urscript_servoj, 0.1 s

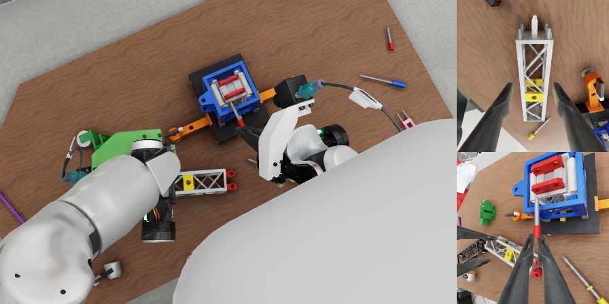R joints -6 -2 21 -18 28 -29 47, 278 -45 117, 69 34 -64, -4 -87 -49, 5. L joints -88 20 -122 13 127 33 -38, 271 87 72, 1 -1 -100, 92 -39 1, 40. Camera 151 45 817, 15 -8 -99, -45 -89 0
servoj([-0.1056, -0.0411, 0.3627, -0.3133, 0.4878, -0.5057, 0.8268]) # right
rq_move(221) # right
servoj([-1.5441, 0.3425, -2.1302, 0.2312, 2.2118, 0.5720, -0.6587]) # left
rq_move(7) # left

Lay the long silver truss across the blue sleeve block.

rq_move(255) # right
servoj([-1.5268, 0.3293, -2.1360, 0.2640, 2.2275, 0.5715, -0.6377]) # left
rq_move(2) # left
